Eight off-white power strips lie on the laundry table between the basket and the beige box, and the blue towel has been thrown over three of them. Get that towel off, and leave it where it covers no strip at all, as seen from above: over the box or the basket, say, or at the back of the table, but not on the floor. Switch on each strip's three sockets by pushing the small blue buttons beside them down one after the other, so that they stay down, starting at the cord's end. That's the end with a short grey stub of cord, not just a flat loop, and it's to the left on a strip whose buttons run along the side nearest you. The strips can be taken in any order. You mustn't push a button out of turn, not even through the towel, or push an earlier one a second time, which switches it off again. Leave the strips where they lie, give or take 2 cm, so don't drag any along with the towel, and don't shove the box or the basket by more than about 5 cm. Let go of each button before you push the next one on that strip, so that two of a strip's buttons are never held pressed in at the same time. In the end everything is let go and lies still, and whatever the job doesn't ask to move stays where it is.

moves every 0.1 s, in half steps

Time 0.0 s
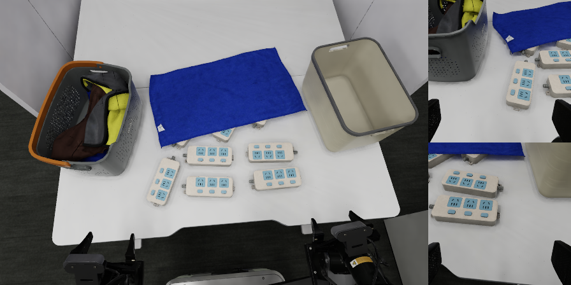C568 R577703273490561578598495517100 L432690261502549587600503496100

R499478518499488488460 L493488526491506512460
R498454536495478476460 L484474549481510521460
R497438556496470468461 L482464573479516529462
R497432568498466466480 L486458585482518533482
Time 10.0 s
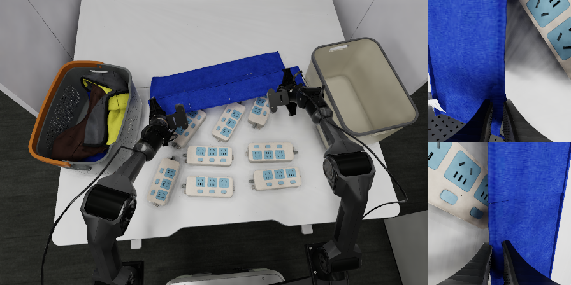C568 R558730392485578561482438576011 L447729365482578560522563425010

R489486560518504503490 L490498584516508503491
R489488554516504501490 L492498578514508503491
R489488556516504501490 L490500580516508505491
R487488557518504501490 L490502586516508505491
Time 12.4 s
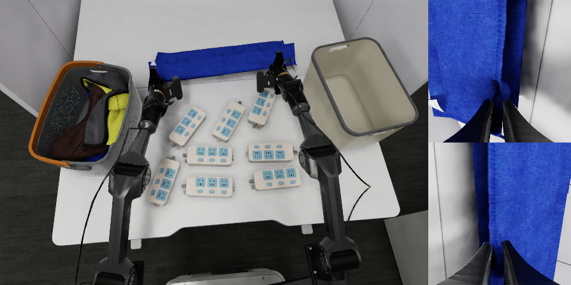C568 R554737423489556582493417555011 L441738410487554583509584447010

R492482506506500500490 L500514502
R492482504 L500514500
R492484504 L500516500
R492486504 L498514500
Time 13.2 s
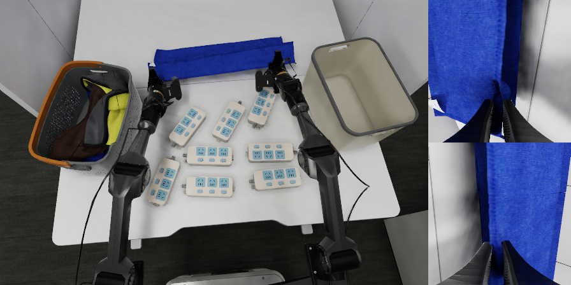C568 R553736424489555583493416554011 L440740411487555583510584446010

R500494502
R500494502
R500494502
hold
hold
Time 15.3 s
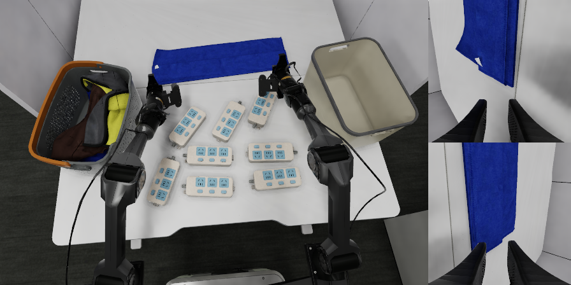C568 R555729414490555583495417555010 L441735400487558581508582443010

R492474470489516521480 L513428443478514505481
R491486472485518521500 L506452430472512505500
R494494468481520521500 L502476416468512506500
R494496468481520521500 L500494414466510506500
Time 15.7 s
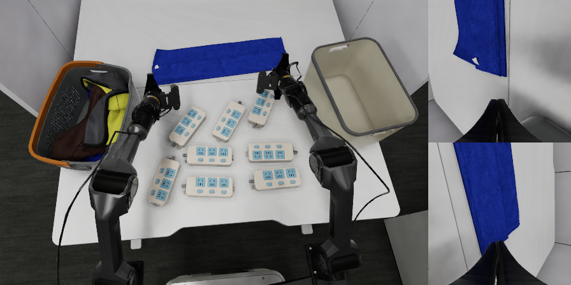C568 R553724410491560580511421560000 L443726389492568572503573431000

R494498468483520523500 L498502412466510506500
R494498466483522523500 L501502408466512506500
R494502466483520521500 L502502412468512506500
R494504464481522521500 L503504410468512506500
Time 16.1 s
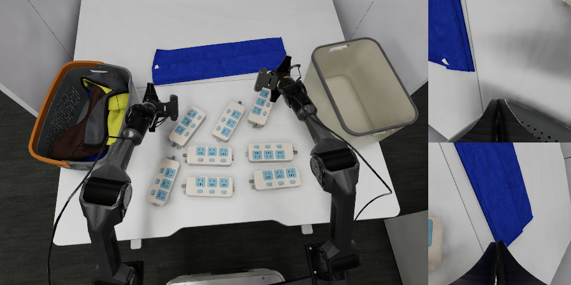C568 R552723405493565576527428564000 L443726375493580559497559420000

R492506464481522521500 L503508408466512504500
R492508466481520521500 L502508412468512504500
R492510466481520523500 L503510408466512504500
R492514464481520525500 L503510406466514506500
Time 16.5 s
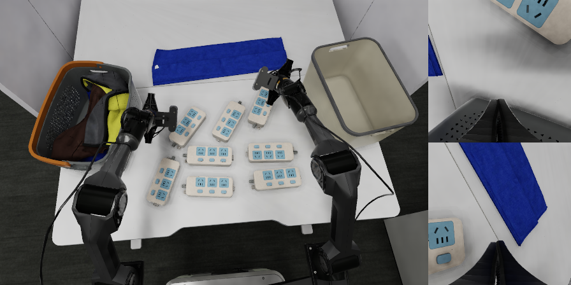C568 R551723400493571570542438566000 L443727362495589545491545411000

R492514464483522523500 L505510408468514506500
R490516463481522523500 L505512406466514506500
R490516463481522525500 L505512404466514504500
R492516466481520523500 L503512408466512504500
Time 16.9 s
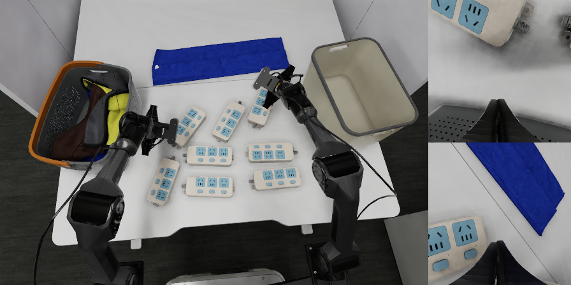C568 R549724394492576565556450566000 L444729348495595529484528405000

R492518466481522525500 L503512406466512504500
R490518463481522525500 L503514402464514506500
R490518465483520523500 L505514406466514504500
R488518465483520523500 L503520406466514504500
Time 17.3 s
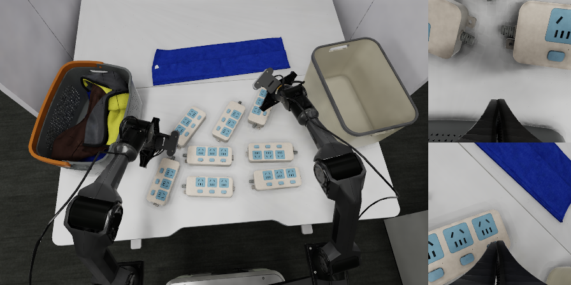C568 R548726389490580559569463562000 L445731335494599513478512403000

R488518467483520523500 L502522412466514504500
R490516469483518521500 L502522420470512504500
R491514474485514515500 L501518436476510503500
R491516472483516519500 L500508458484506503500
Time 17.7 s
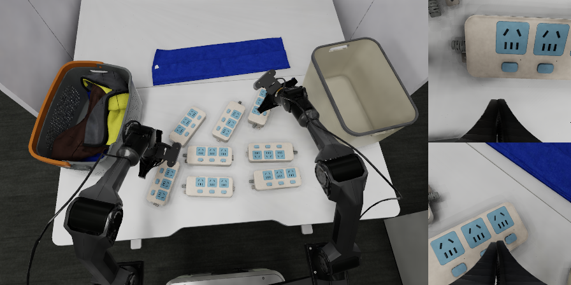C568 R547728385487583555578474557000 L445734325493600500474498404000

R492518470483518521500 L499502474490504501500
R492520470483518521500 L501498482494504502500
R495516478487514515500 L499498486494504500500
R499516482489512511500 L499498486494502500500
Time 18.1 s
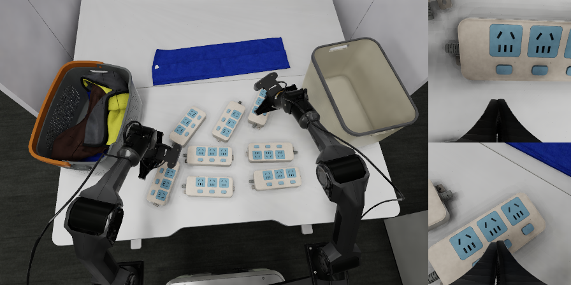C568 R545730382483585550584486552000 L445735324493600499473497404000

R501516484489512511500 L499498486
R501516484487512513500 L499498488
R499516484487514513500 L498500492
R499518482487514513500 L498500496
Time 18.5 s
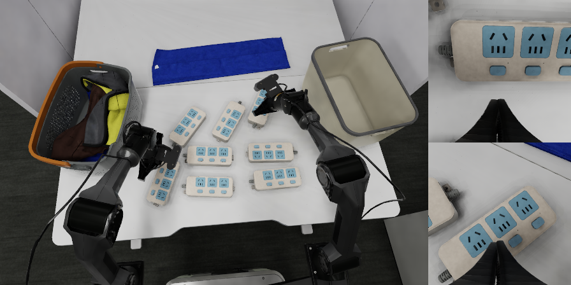C568 R544731380481586547588493548000 L445734322493600497472495404000

R503516484489512511500
R504512490492506508500
R506506496496504504500
R508504498
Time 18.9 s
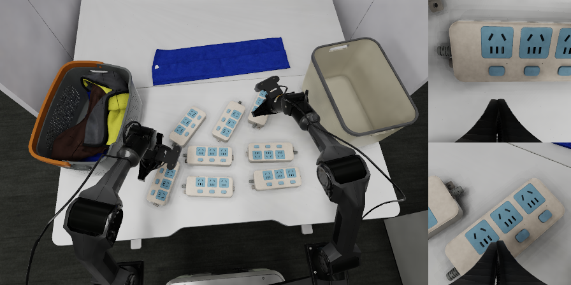C568 R543732378479586546589498545000 L445734322493600496472494404000

R508504498
R508504498
R506504498
R504504496
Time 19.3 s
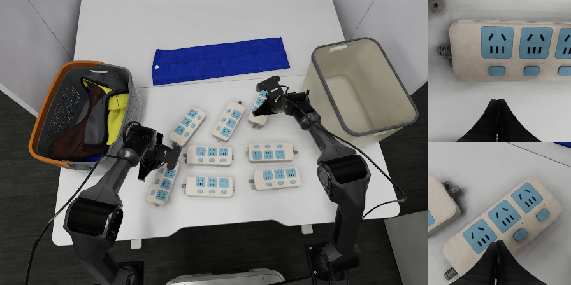C568 R544733378479587545590498545000 L445734322493600496472494404000

R502502498
hold
hold
hold
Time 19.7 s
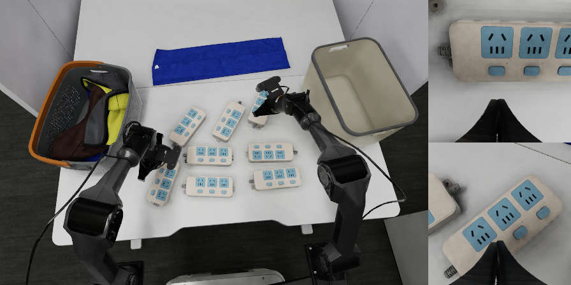C568 R544733378479587545590498544000 L445734322493600496472494404000

hold
R500516500498500500500 L510526501506502500500
R502530498496500500500 L518548501512502499500
R502534498 L518550503512500499500
R502534498494500500500 L514532509512500499500
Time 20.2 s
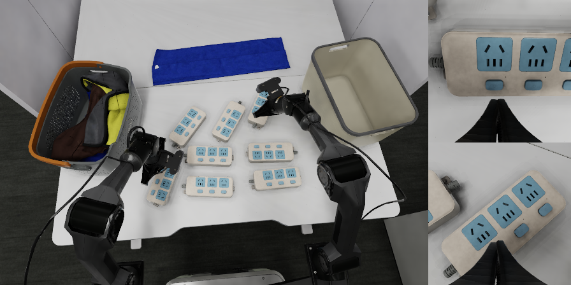C568 R545735377479588543590500544000 L447740321494600500472498404000

R502528500 L507514510508500500500
R500530500496498498500 L504510508
R500536498494498498500 L502508506
R500540496494498498500 L502506506
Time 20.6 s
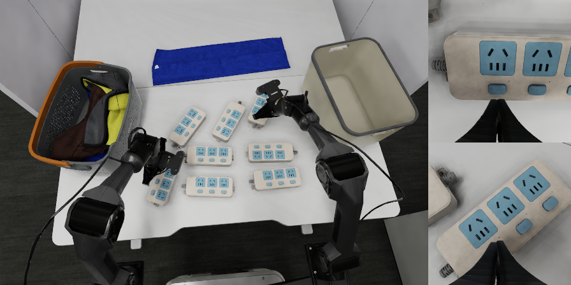C568 R545739377480589541590501544000 L447740321494600501472499404000

R500540496494498498500 L502506506
R500534498494498498500 L502506504
R500532498 L500506502
R500530498496498498500 L500504502
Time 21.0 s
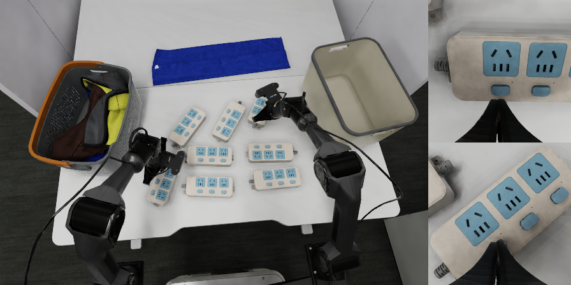C568 R545743376480590538590501544000 L448741322494600502472500404000

R500528498
R500528498496500498500
R500526498
R500520500
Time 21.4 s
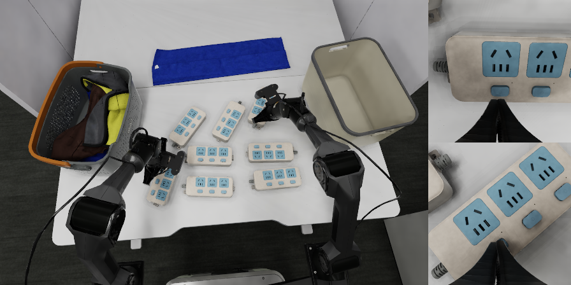C568 R545745376480591537590501544000 L448741322493600502472500404000

R500520500
R500520500
R500518500
R500518500
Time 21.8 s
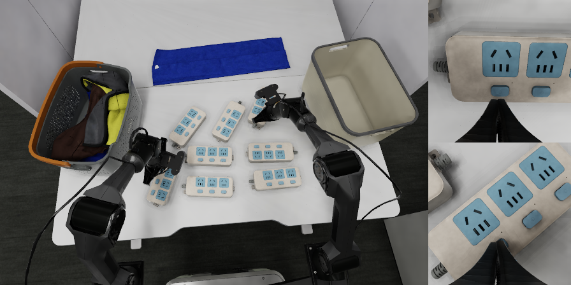C568 R545745376480591537590501544000 L448741322493600502472500404000

R498518500
R498516500
R498512498
R500510498
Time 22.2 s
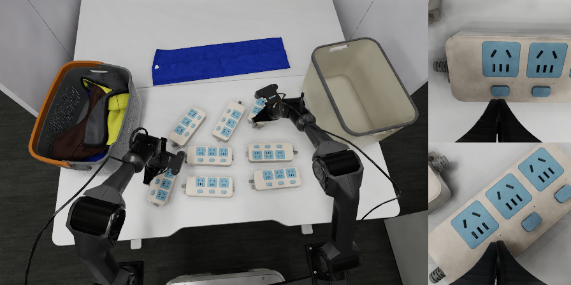C568 R545745376480590538590501544000 L448741322493600502472500404000

R500510496
R500510494
R502510494
R502510494
R502508494
R500508494
R500508494
R502508496
R502508496
R502506496
R500506496
R500506496
R500508496
R502506496
R502506496
R500478502504498500500 L498518494494500500500
R500448506510498501500 L497534490488500501500
R499422512514500503500 L495546486484500503500
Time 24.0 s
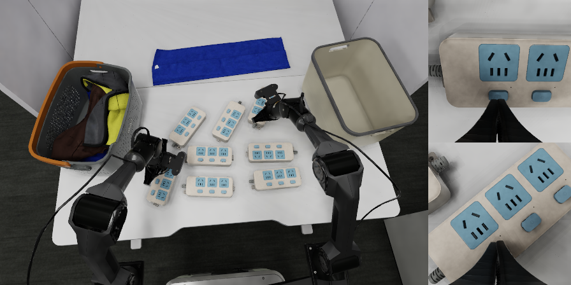C568 R545745376480590538590501544000 L447744321493600498472496404000

R499424512514500503500 L495534490488500501500
R499428514514500503500 L496516494
R497436514514500505500 L496512494
R497442512512500505500 L496510494
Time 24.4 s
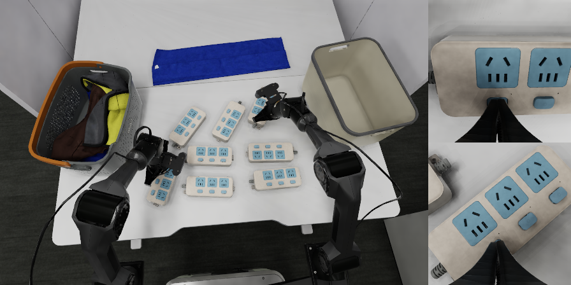C568 R545743376481590539590500544000 L447746321492600497471494404000

R497442514512500505500 L496510494
R501434526514500505500 L496510494
R504434534514500505500 L498508494
R510452539510500502500 L498508494
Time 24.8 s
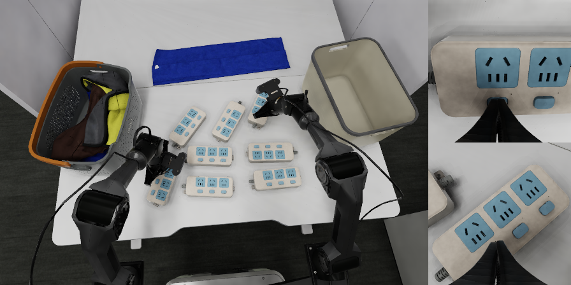C568 R546737379480588543590499544000 L447746321492600496471494404000

R514468539 L498508494
R516486537 L498508494
R516500533498500500500 L498508494
R511502523 L498508494
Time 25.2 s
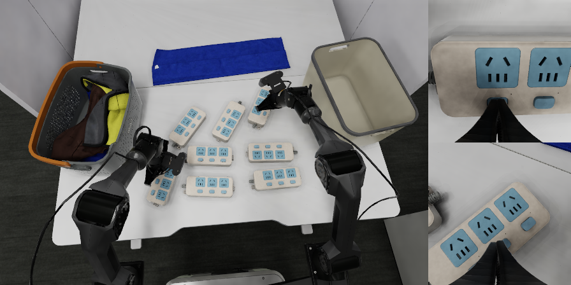C568 R548736385480588544590498544000 L447746321493600496471494404000

R507506516 L498508494
R505508512498500502500 L498508494
R505510514 L498508494
R505504510 L498508494
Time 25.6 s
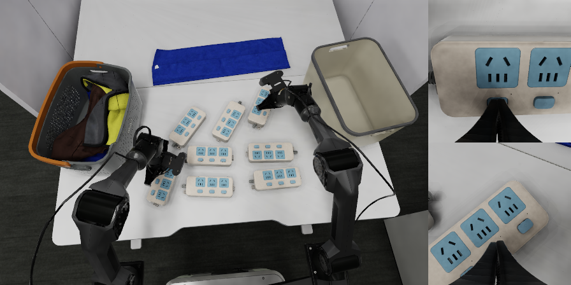C568 R549738386481589542590499544000 L447746321493600496471494404000

R502504506498500502500 L498508494
R500504504 L498508494
R500506504 L498508494
R500508502498500502500 L498508494
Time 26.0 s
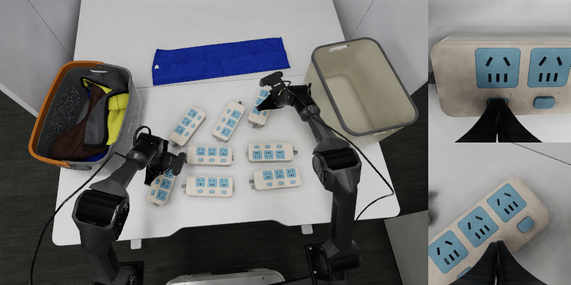C568 R549740386481589541590499544000 L447746321493600496471494404000

R500502504 L498508494
R500498504 L498508494
R500494506 L498508494
R500492506 L498508494
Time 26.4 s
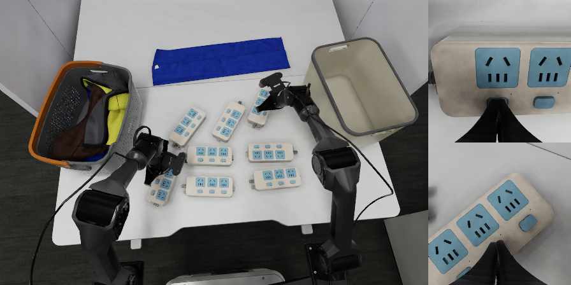C568 R549741386481590540590500544000 L447746321493600496471494404000

R500492506 L498508494
R500492506 L498506494
R500492504 L498506494
R502496502 L498508494
L498508494
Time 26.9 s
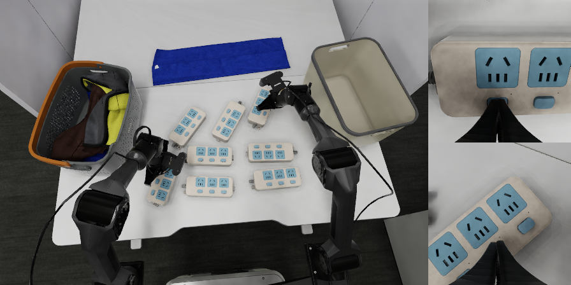C568 R549741386480589540590500544000 L447746321493600496471494404000

L498508494
L498508494
L498508494
L498508494
R500520496496500498500 L500478504506500498500
R500540492492500498500 L503450514516500497500
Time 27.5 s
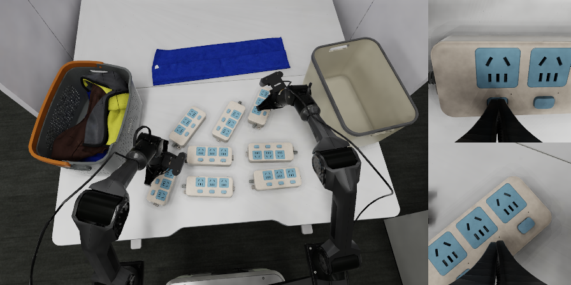C568 R549741386480590540590501544000 L447746321493600497471495404000

R499552490490500498500 L505434518520500495500
R498540492492498498500 L503424514524500493500
R500520496 L500426506524500493500
R500516496 L497448490516500495500
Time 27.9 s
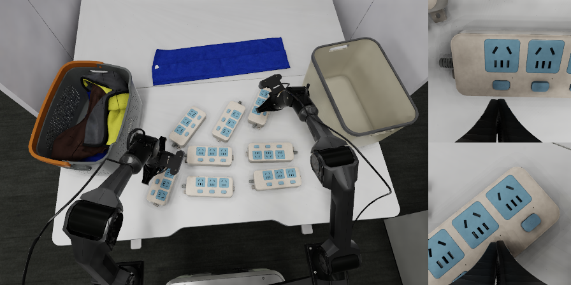C568 R549745386480591538590501544000 L447738321495600505471503404000

R500518494 L495466484512500497500
R500518494 L493480476508500498500
R500518494 L491486474508500498500
R500516494 L491490474506500498500
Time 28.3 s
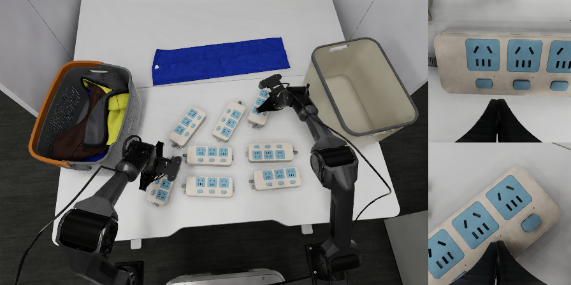C568 R549745386480591538590501545000 L446738316495600505471503404000

R500516494 L491492478506500500500
R500514494 L493490486506500500500
R500510494 L496492494
R500510494 L496494502504500500500
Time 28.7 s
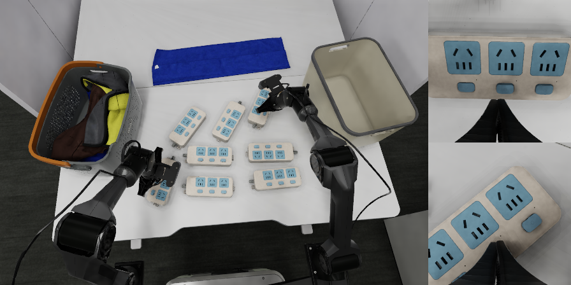C568 R549745386480591537590501545000 L445739313495600504471502404000

R500508496 L498496504
R500508496 L498498502502500500500
R500508496 L498502502500500502500
R500508496 L498504500
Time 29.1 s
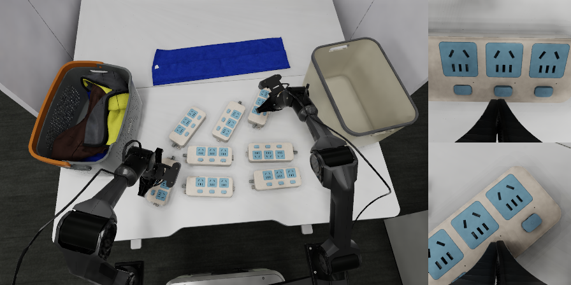C568 R549745386480591537590501545000 L445741312495600502471500404000

R500508496 L498498502
R500506496 L498492504
R500506496 L498490506
R500506496 L498490506
R500506496 L498490504
R500506496 L500488506
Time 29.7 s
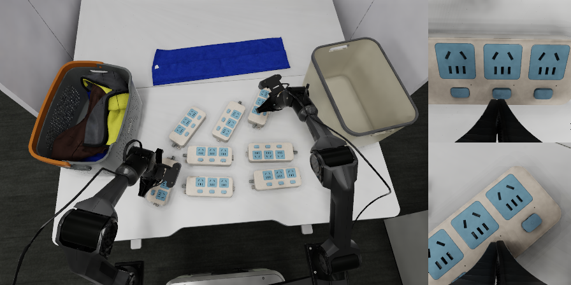C568 R549745386480591537590501545000 L445742312494600501471500404000

R500506496 L500490504
R500506498 L500490504
R500504498 L500492504
R500504496 L500494502
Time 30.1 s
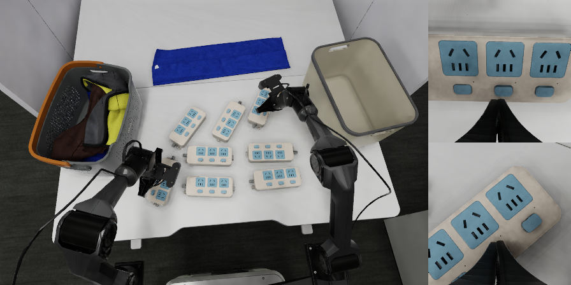C568 R549745386480591537590501545000 L445741312494600503472501404000

R500504498
R500504498
R500504496
R500506496
R500476502504502500500 L496520492492500502500
R500446508510502502500 L495540484486500503500
R501418512516502503500 L493556478480500505500
